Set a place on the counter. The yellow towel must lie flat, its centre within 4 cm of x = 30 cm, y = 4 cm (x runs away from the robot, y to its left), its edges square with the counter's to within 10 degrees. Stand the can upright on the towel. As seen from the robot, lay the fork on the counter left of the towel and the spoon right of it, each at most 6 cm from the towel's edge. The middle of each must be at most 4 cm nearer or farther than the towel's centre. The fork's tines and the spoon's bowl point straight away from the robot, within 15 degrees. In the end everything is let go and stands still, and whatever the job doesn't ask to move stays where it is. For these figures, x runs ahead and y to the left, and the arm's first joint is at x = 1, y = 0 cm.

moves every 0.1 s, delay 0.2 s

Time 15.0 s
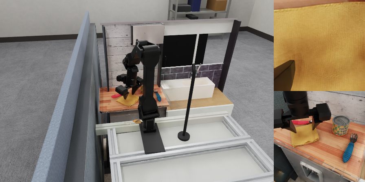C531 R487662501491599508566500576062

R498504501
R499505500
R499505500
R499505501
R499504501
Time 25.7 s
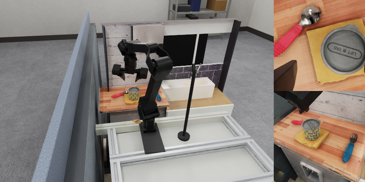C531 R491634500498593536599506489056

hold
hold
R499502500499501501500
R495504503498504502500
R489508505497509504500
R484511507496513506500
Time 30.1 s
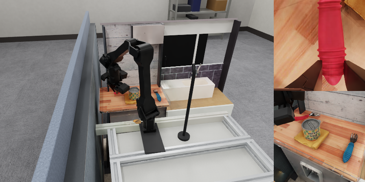C531 R476651502496598519581514443015

R539455491501479499490
R539456491501479499490
R523473495500488500490
R508490499500496500490
hold
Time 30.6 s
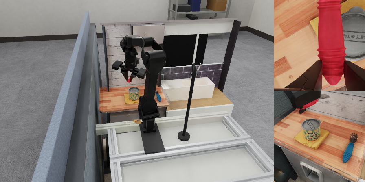C531 R491633500490598515594515469015

hold
hold
R501501501
R506505501500498500490
R513510502500495499490
R519515502499493498490
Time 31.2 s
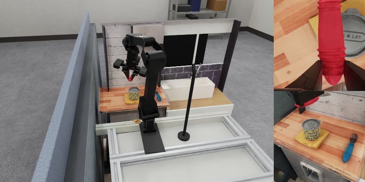C531 R493634500490598515594514470015

R522518502499491498490
R526521500499490499490
R529522498499489499490
R530523496499489500490
R529523494500489500490
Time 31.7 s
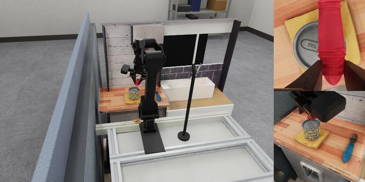C531 R505643500488599512598513485015

R527523492500489500490
R524521491501489500490
R521517491501490501490
R517514492501492501490
R512511494501495501490
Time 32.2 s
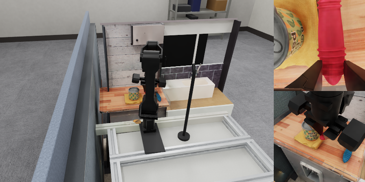C531 R517653496484598510599516503015

R507507495501497500490
R503503498
hold
hold
hold
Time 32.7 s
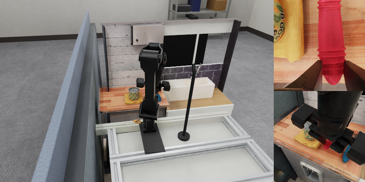C531 R519656495483598511598516507015

hold
R500506500
R500512500
R500515500
R500515501
R500515501
R500514500
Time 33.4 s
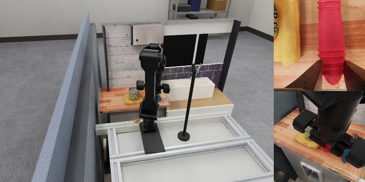C531 R519661495483598511598516507015

R500512500
R500507500500500500521
R500502500500500500521
R500500500500500500520
hold
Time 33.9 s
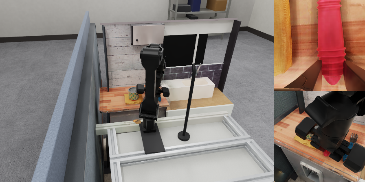C531 R519665495483598511598516507036

hold
hold
R502489498
R505477495
R510473502500498495505
R514475509501497490505
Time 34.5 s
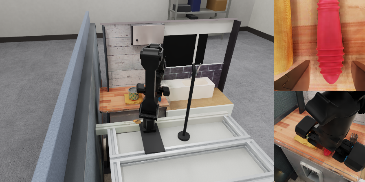C531 R520660494483598511598516508036

R510485508502498492500
R504495502
hold
hold
hold
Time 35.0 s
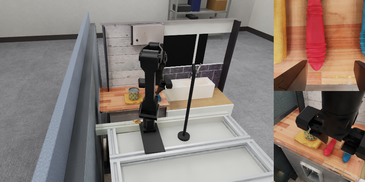C531 R524655497491599512599507510040

R510500509500499498500
R530500524501497493500
R537500528501497491500
R522501516500498494500
R505501504
hold
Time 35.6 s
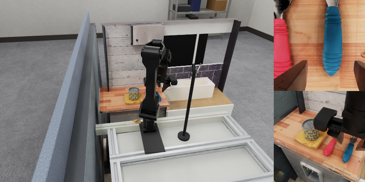C531 R534655505499599512599499514040

hold
hold
R500505503
R500510507
R499512509
R498512508
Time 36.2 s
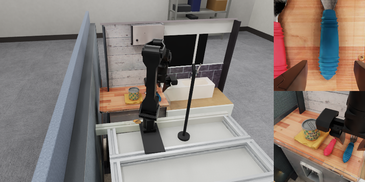C531 R533658507499599512599499514040

R499511508
R500513506
R500514504
R499514503
R499509502
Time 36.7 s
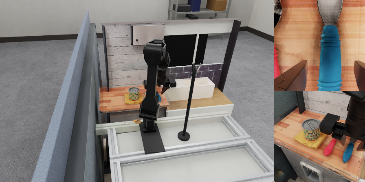C531 R533664509499599512599500514040

R500505501
R501502501501500500460
R500501500501500500460
R500500500500500500476
R500500500500500500484
